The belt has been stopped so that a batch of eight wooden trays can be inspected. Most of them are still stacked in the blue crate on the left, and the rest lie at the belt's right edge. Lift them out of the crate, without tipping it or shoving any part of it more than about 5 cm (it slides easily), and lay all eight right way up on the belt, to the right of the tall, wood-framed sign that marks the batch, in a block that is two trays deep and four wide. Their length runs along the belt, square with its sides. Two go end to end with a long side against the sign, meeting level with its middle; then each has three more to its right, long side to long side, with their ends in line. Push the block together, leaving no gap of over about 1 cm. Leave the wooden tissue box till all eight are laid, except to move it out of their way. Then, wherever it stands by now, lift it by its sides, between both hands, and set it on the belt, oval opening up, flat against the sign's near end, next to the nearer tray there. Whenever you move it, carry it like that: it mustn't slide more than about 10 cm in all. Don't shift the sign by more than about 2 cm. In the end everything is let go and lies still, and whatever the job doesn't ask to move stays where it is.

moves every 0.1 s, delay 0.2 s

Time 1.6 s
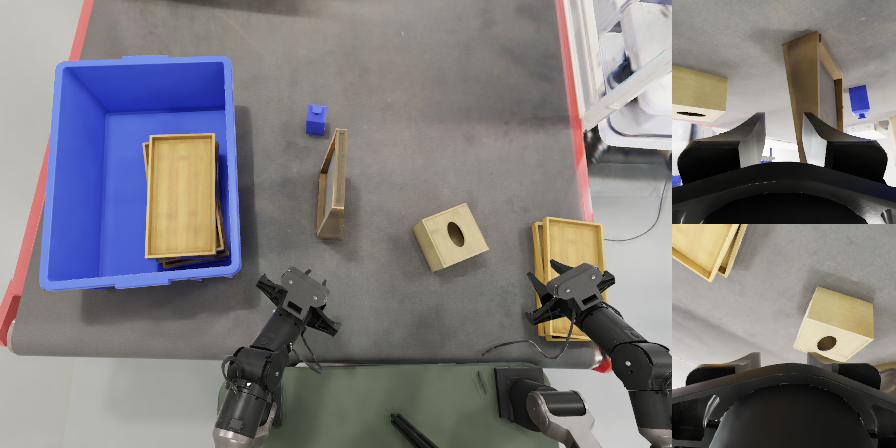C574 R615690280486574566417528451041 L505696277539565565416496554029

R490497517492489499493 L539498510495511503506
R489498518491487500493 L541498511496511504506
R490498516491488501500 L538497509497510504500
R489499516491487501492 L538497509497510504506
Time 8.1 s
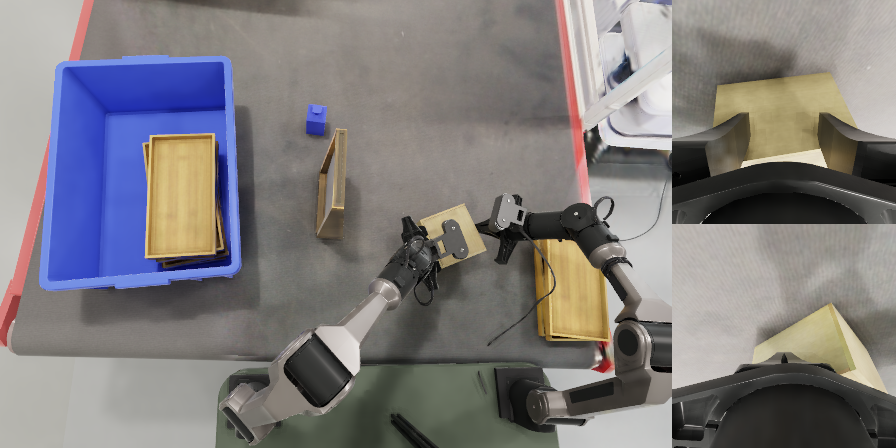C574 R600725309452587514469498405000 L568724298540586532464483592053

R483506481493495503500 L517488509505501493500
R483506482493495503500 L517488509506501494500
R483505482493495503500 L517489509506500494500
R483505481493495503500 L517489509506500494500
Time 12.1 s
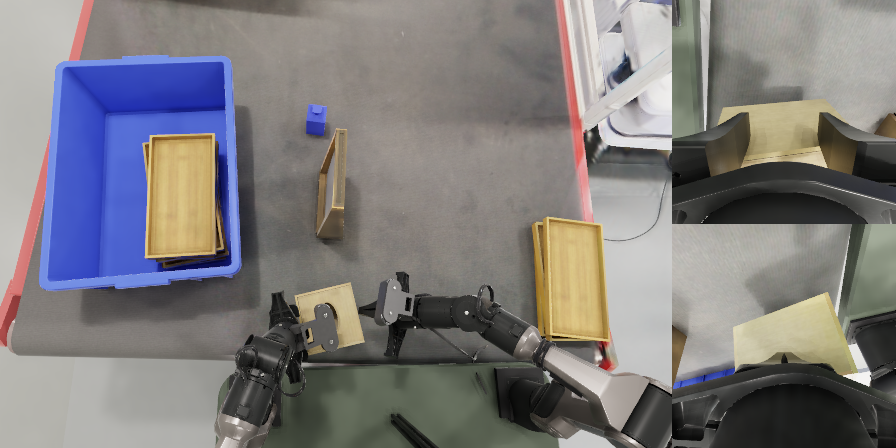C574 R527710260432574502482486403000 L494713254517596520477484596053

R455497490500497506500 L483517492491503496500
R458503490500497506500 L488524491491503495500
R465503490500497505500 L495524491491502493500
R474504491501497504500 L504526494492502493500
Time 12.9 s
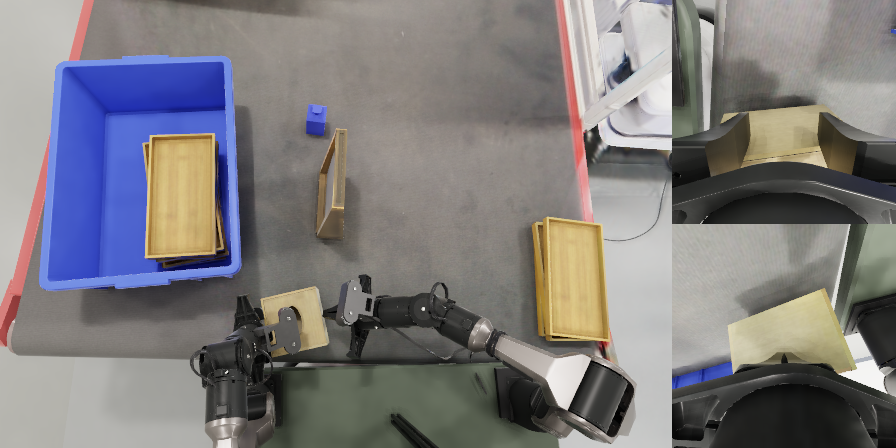C574 R511717259429570498484482403000 L477720253512597520479483596053

R487499488501495504500 L517520490490501491500
R487498487501495504500 L518519489489501491500
R487498487500495503500 L518520488489501491500
R488500485500494503500 L518522486488501491500
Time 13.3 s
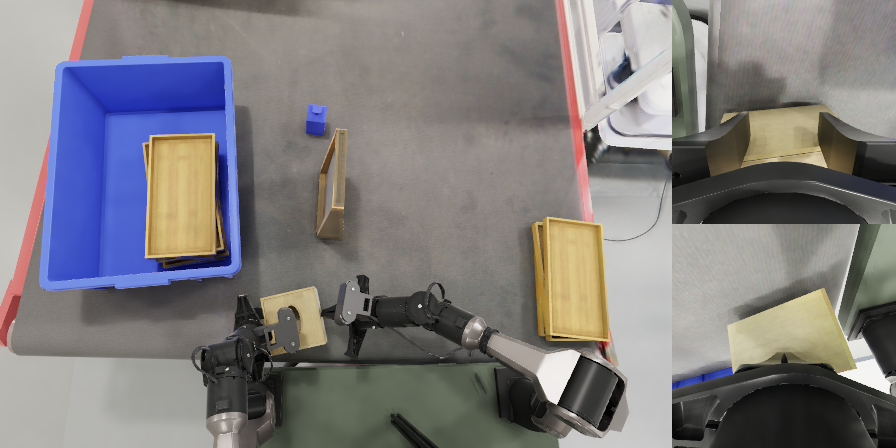C574 R510720260428570499484482403000 L477723253512597521479482596053

R488499484500494503500 L519521485488501491500
R488496483500493503500 L518518485487501491500
R487492482500493503500 L518516485487501491500
R487488482500493504500 L517515484487501492500
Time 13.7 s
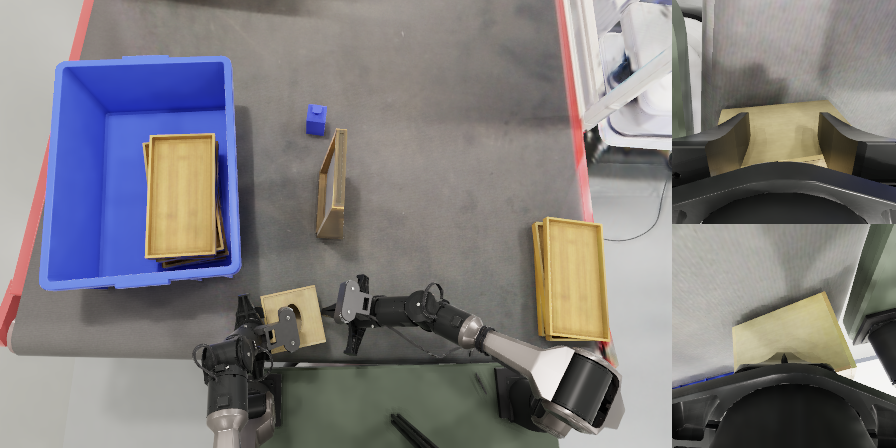C574 R510723260429570500483483403000 L477725254512597522479481596053

R487487482500493504500 L516514485488501492500
R487487482500493504500 L516514485488501492500
R487487482500493504500 L516514485488501492500
R487487482500493504500 L516514485488501492500
R487487482500493504500 L516514484488501492500
R489489484500493503500 L514514484488501493500
R492491487500494503500 L512515483488501493500
R495493490500495502500 L509515483487501494500
R499496493501496501500 L506515482487502495500
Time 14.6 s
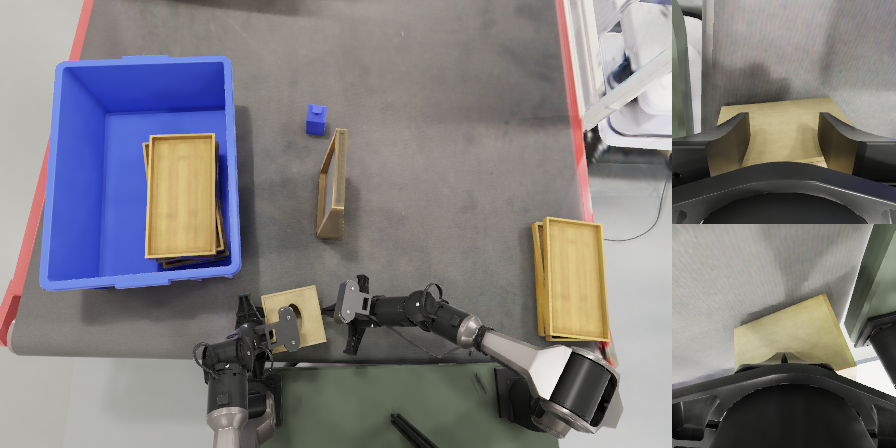C574 R511724261429570500483483403000 L477725254513597521479481596053

R502499495501496500500 L504514483488502496500
R506501498501497500500 L501513484489501496500
R509502498501497499500 L498511486491500496500
R510502500 L497509487492500496500
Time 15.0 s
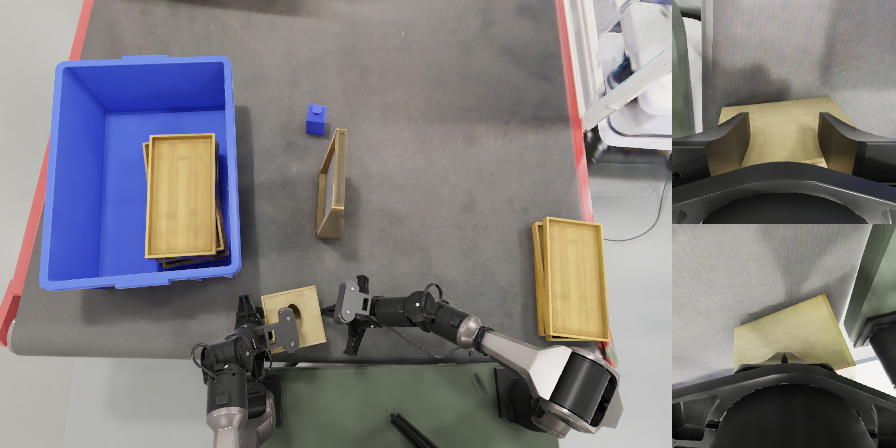C574 R511724260429570500483482403000 L477726254513597521481481596053

R509500501500498500500 L499509488492501496500
R508498501 L500509489492501496500
R516490501 L503494489495501496500
R524482501501497501500 L506480489497500497500
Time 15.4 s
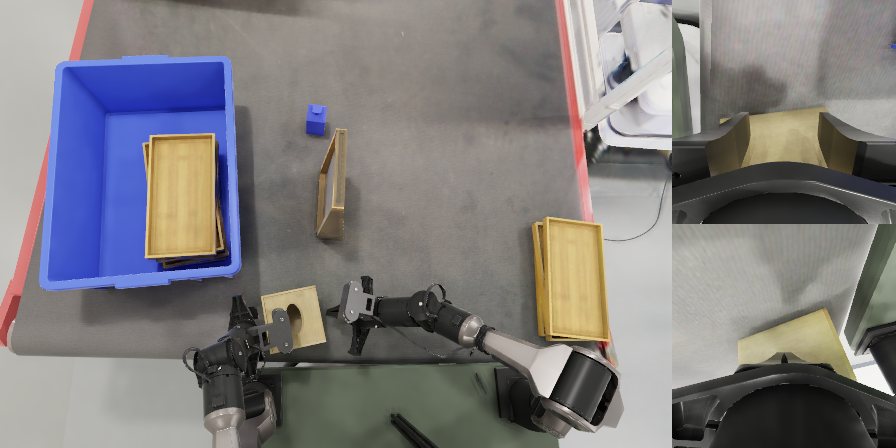C574 R514727260430572499482482403000 L474725254512597523481479596053

R519483500501497501500 L508484489496500496500
R521483499501497500500 L507482491496498495500
R526482499 L506477494497496495500
R532480500 L506469497499495494500
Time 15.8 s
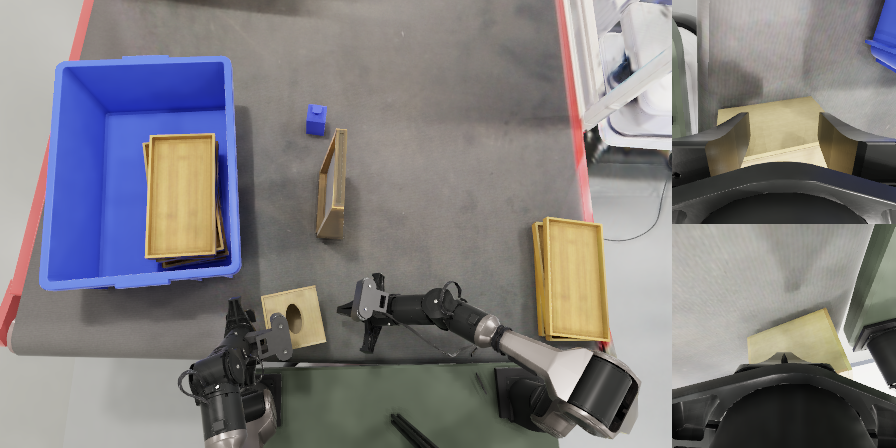C574 R519723261430571500482482403000 L473718253510595530482472594053

R523486500 L505481497496496494500
R527489500501500499514 L505490500494493492500
R534490501501502498506 L506495504494490489500
R538490502501503498500 L505494507495488488500
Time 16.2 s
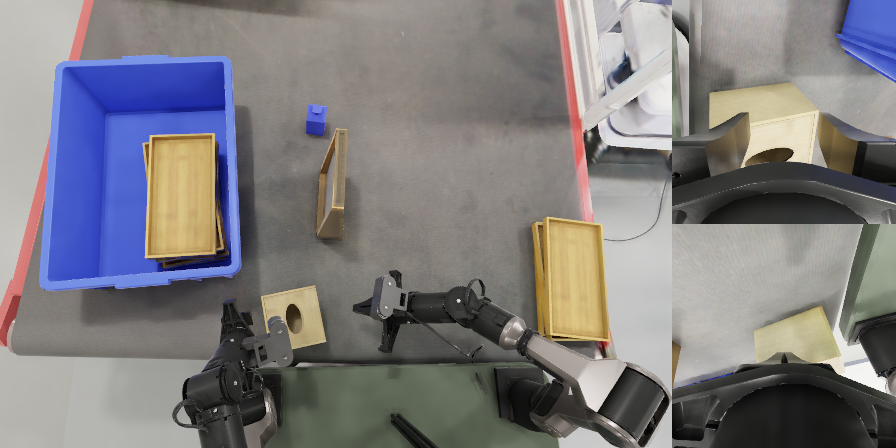C574 R527716262429570500482482403002 L473707254509592537478465591053

R540493503501506498500 L506494509496487487500
R542497503500508497500 L506494510496487487500
R541501504500509497500 L505496510495488487500
R542503506500511496506 L505496510496488486493
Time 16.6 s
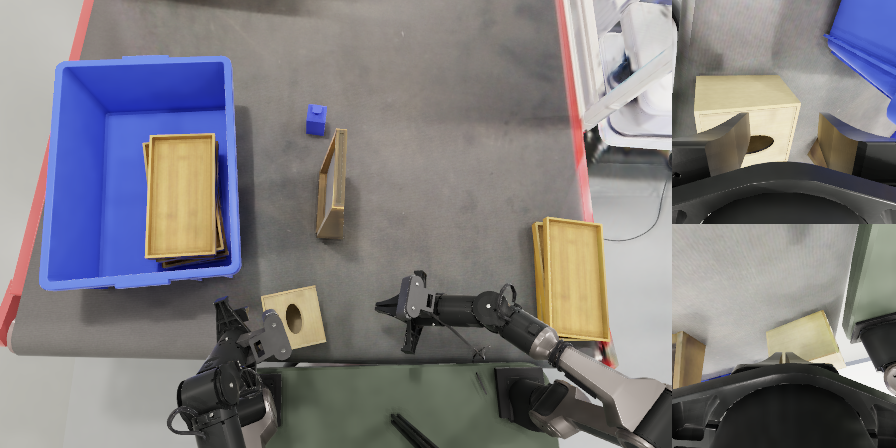C574 R539712262429570506476484404002 L473702256510590542465464586053

R544505507501513496506 L505496511496487486493
R542506508501513495500 L505496512496488486500
R543507509501513495500 L504495513497488485500
R545508510500514495500 L503494513497488485500
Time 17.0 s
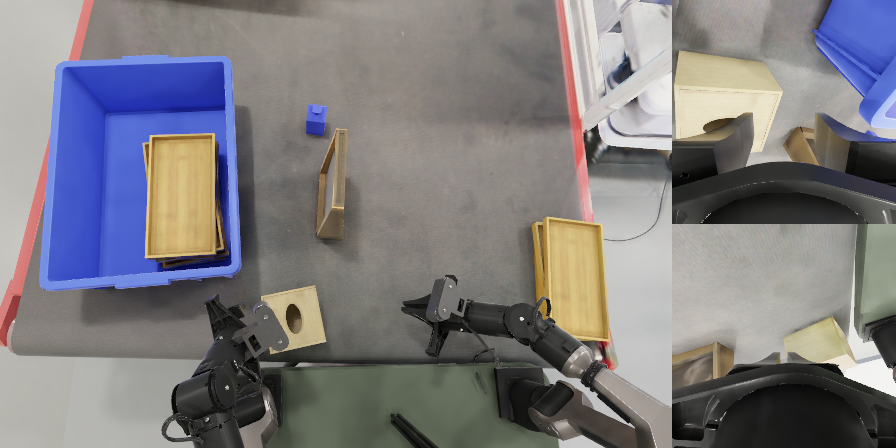C574 R552710262431571515464484408006 L473697259511587547451463579047

R543509510500514494500 L503495513497489485500
R543509509500514494506 L503495514498489485495
R545509509500514494506 L503494515498489485495
R544510509499513494500 L503494515499489485500
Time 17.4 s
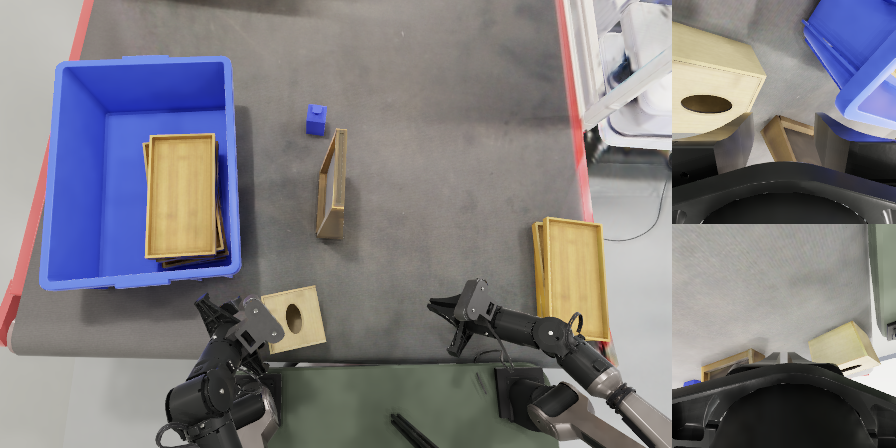C574 R566709264436572526450486415008 L473691261512584553438464570046

R544510508498513494500 L501493516499489485500
R545510508498514494500 L499492518500488485500
R543510508498514494500 L499492519501489485500
R544510508497514494506 L493492524500488486494
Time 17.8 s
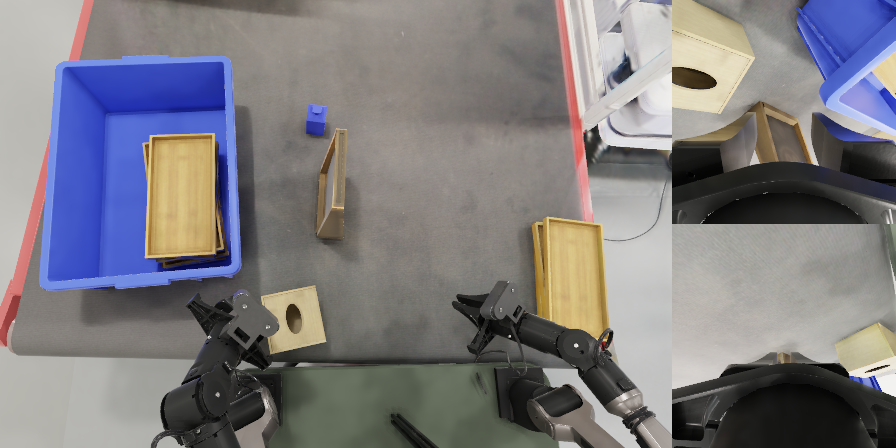C574 R579708265442573537437489423012 L472687264512580558427467560043

R546510508497514495506 L487491530500486486494
R545510508496514495500 L484492532500486487500
R544511507496513495500 L478495536499486487500
R544511507496513495500 L473497540497486488500
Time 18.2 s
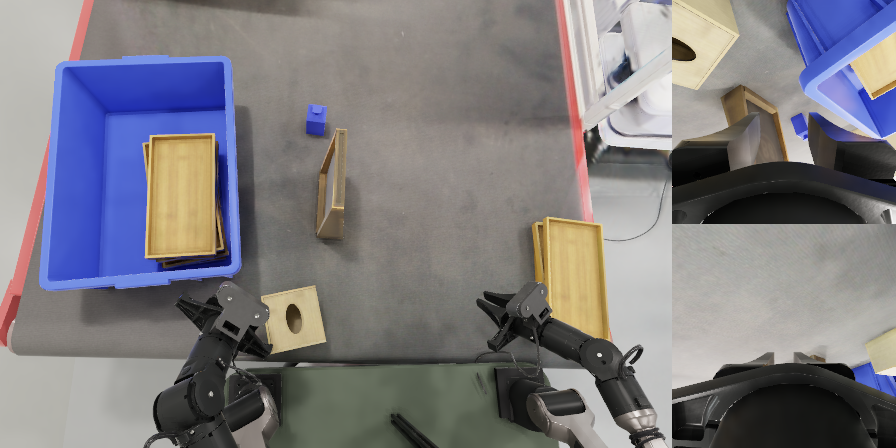C574 R593708266450574545425490434017 L470681268510577563418471549037

R544510507497513495500 L470498542497486489500
R545510507496513496506 L468501543496487490500
R545510506496513496506 L466504542494487491500
R544509506495513497500 L465506542494488491500
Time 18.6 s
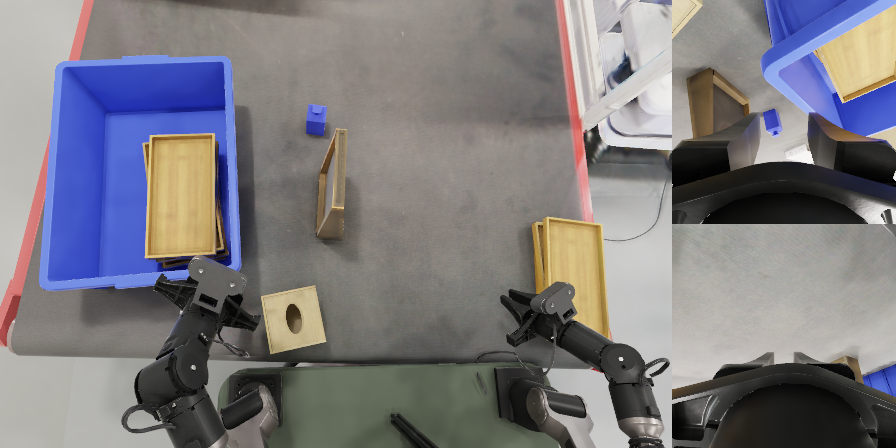C574 R606708268460576552416492447019 L462677277507576565410477536037

R545508507496513497500 L464508541493488491500
R546506508496513497500 L464507541494489492500
R545507507495513497500 L465508540494489492500
R546508507494513499506 L465509539494489492500
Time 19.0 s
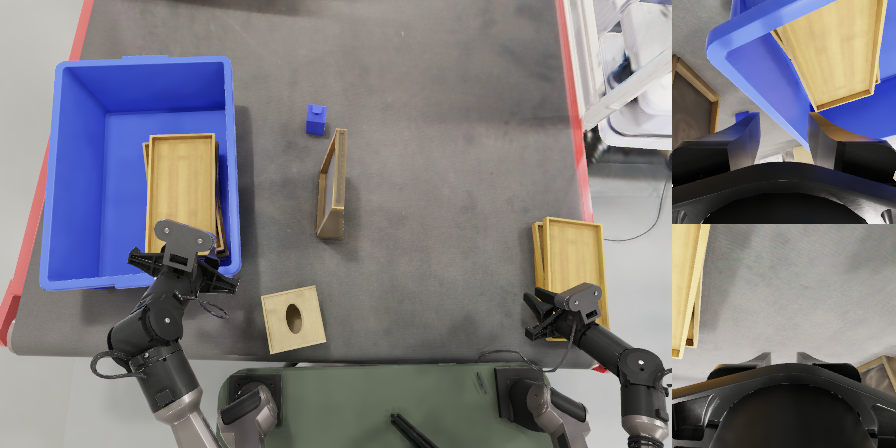C574 R620708269472577558408496461023 L452676288503579561405484525037

R546510507494514499506 L466509538494489492500
R546510506494513499500 L467510536493490492500
R547510506495514499500 L468512535494490492500
R549510506495514499500 L467514534495490492500
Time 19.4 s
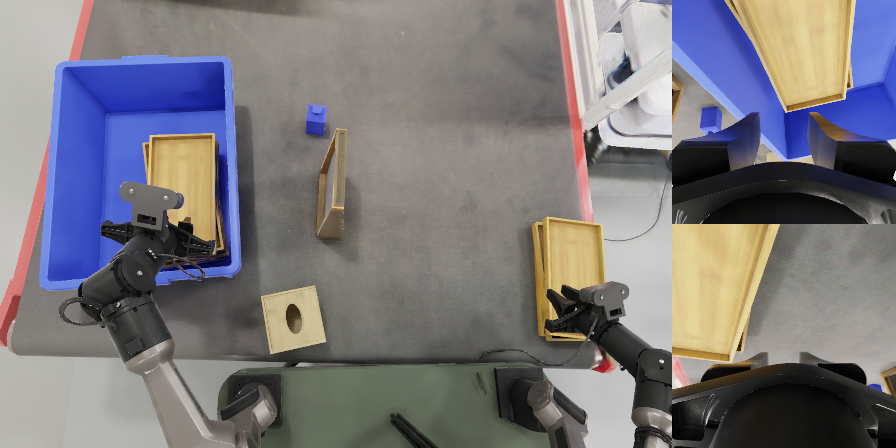C574 R633707270483578560403498475028 L441675300499581558402489514037

R549509507495514499500 L468514533496490493500
R550511507495514499506 L468519531496491493500
R551513506495514499506 L469524530496492493500
R550514505495514499500 L470527528496492493500
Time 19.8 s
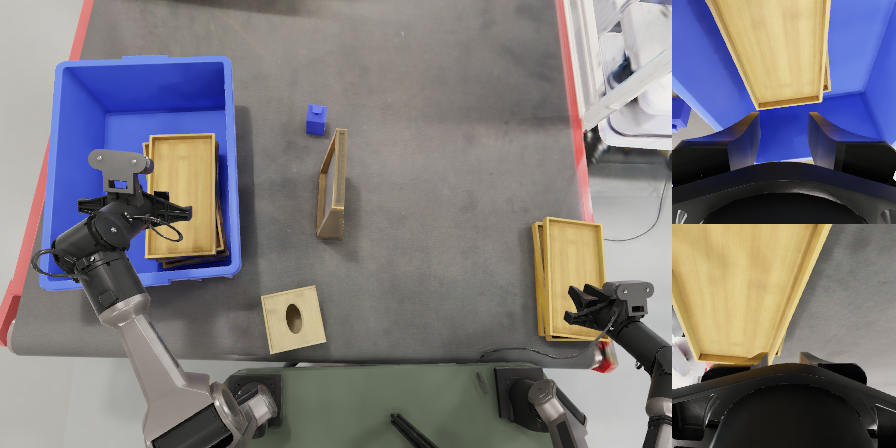C574 R645707272492579561401499489030 L431676311496584555400494503037

R549517505495513500500 L473533523496494494500
R544520504495511500500 L478535517496495496500
R539521503496509500500 L482533513496497497500
R533519503497507500500 L484526513498497498500
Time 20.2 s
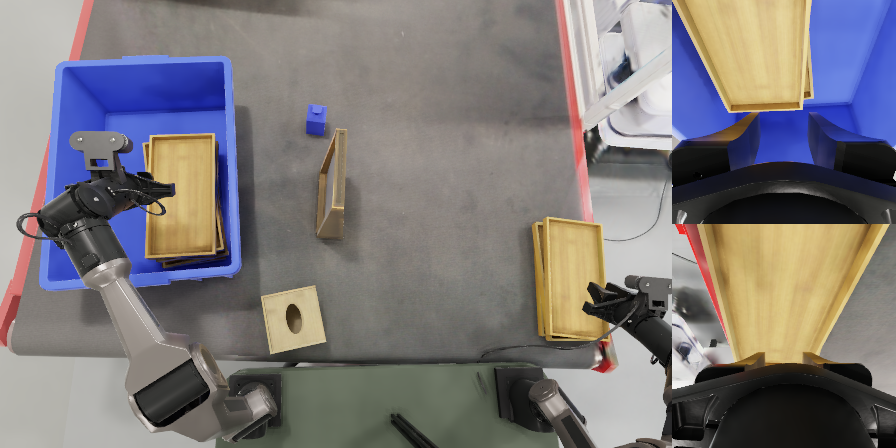C574 R659709273500581559400498502034 L422684319496586551400498496037

R525515502497505499500 L488517510
R521515502497503499500 L490515508
R518516501497502500500 L492514506
R518517501498502500500 L493514505
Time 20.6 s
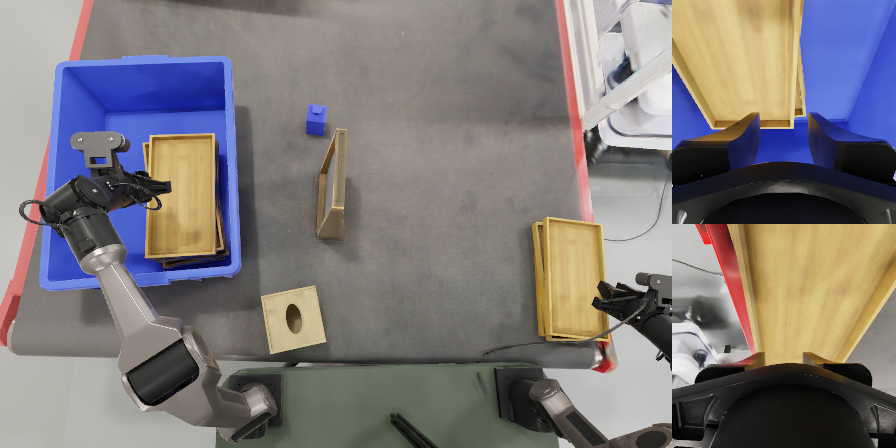C574 R666712274504582558400498509034 L418692321496588547400499493037

R516516500498502500500 L495516504
R515515500497502500500 L496516503
R514515500497502500500 L496516504
R514515500497502500500 L497516504
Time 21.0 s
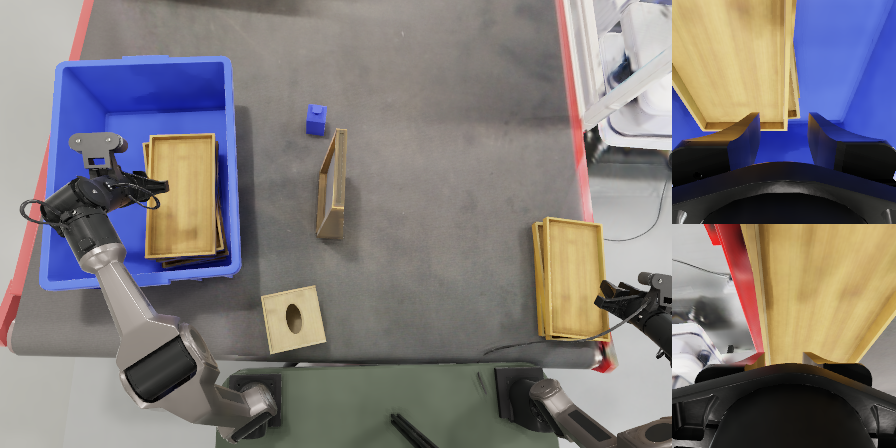C574 R669714274505581558401499510034 L416694322495588548400499492037

R513514499 L497514504
R511513499 L498512503
R509511499 L499509503
R508510499 L500507502
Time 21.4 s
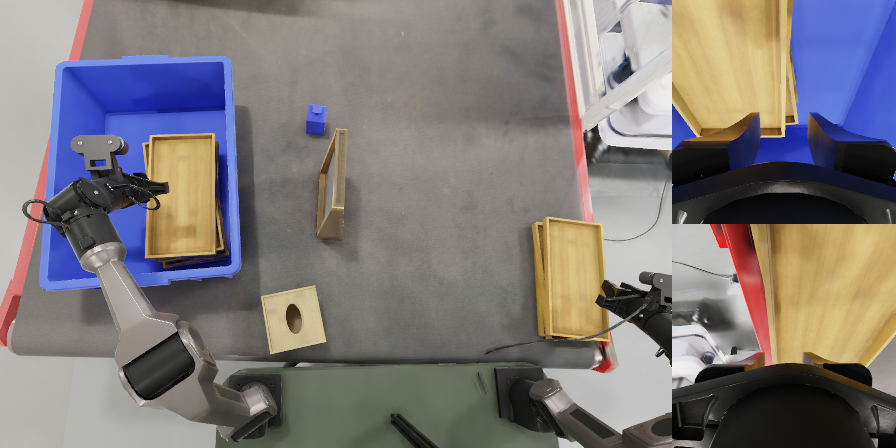C574 R672716274506582557401499512034 L415697323495588548400499492037

R507510498 L500507502
R507510498 L500506502
R507510499 L500506502
R505507499 L500505502
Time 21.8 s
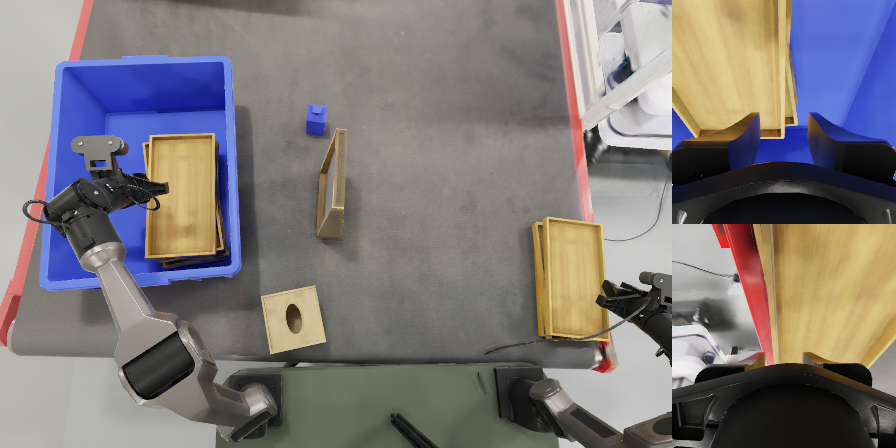C574 R672716274506582557401499512034 L415697323495588548400499492037

R503504499 L500504501
R501502499 L500502501
hold
hold
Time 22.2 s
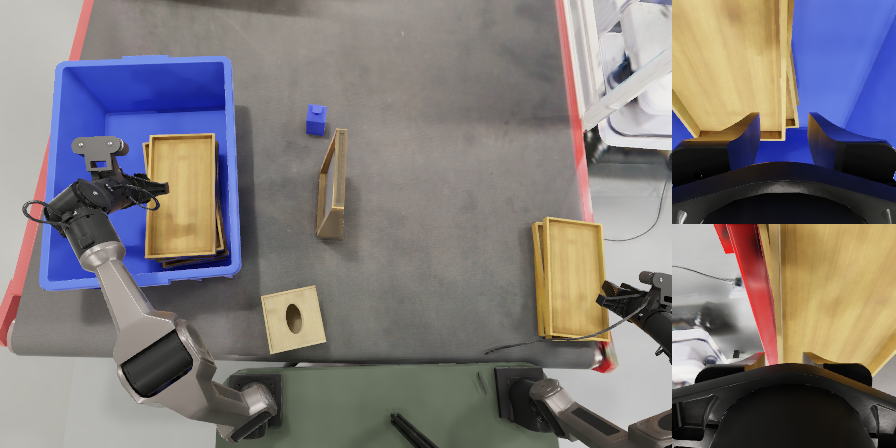C574 R673718274506583556401499513034 L415699323496588548400500492037

hold
hold
R500505500 L500508500
R500511500 L500517500
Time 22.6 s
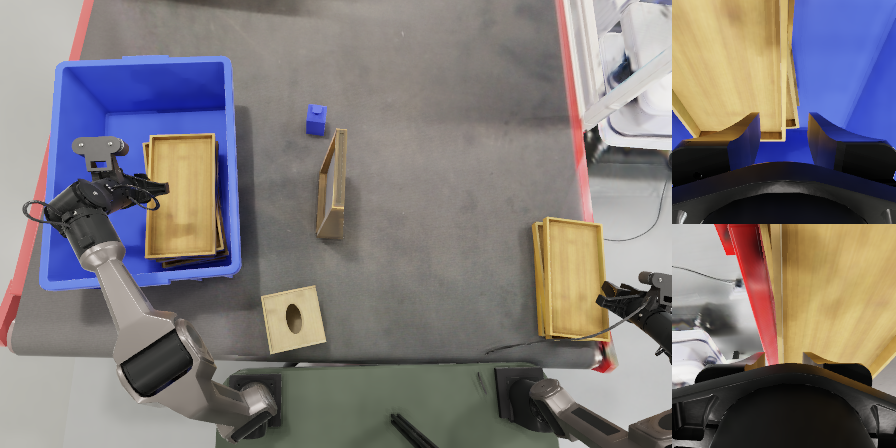C574 R673719274506583556401499512034 L415699323497588548400501492037

R500517500 L501530500
R498522499 L500537500
R497521499 L500539500
R497518499 L500537500
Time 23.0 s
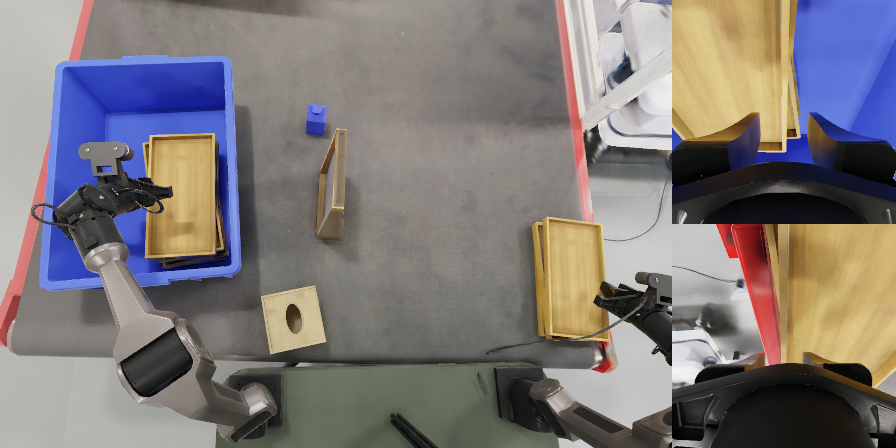C574 R674722274507583555401500512034 L415705323497588548400501492037

R497513499 L500527500
R496511499 L499518501
R495507499 L499509501
R494505499 L501509498
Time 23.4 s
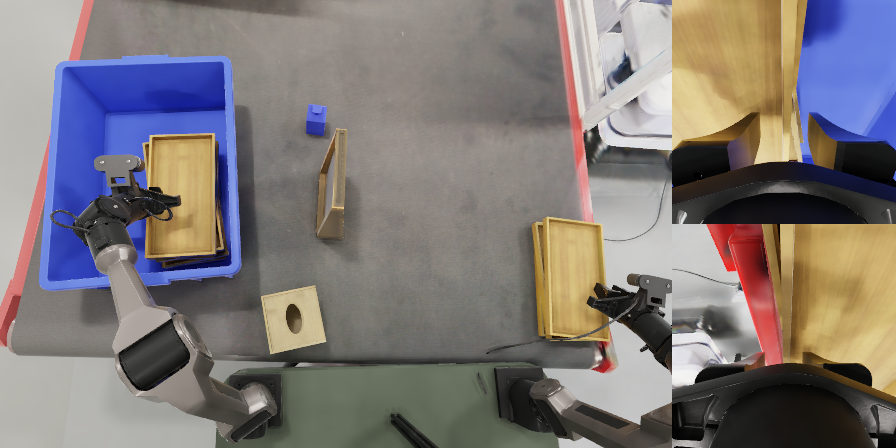C574 R675727274508583555401501513034 L415716323497587549400501492037

R493506498499499502466 L501509497497500499463
R493506497499499502466 L502509496497500498463
R493506497499499502481 L502509496497500499478
R493506497499499502495 L502509496497501499495
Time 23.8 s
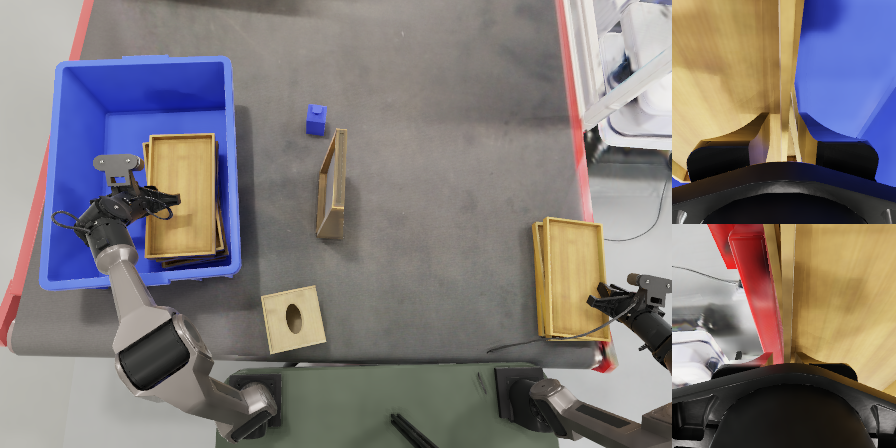C574 R675727275508582556401501513012 L415716324496586550400500492014

R493505497499499502495 L502509496497500499495
R493505497499499502495 L502509496497500499495
R493493497 L502494496497500499495
R494481497 L502479496497500499495
R486467503 L505457497497500499495
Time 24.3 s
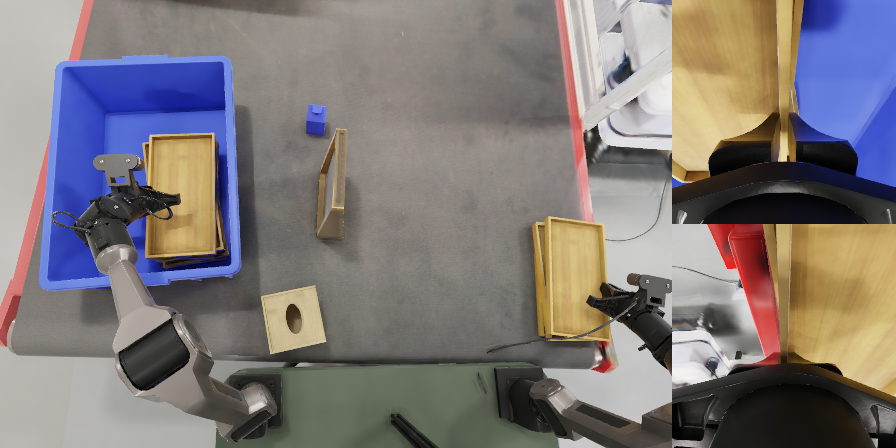C574 R675727274508582556401501513005 L415716324496586550400500492006

R480455511 L508437500
R474461519 L509430504503499500495
R470473522 L510429506506499501495
R470483522 L510432505508499501495
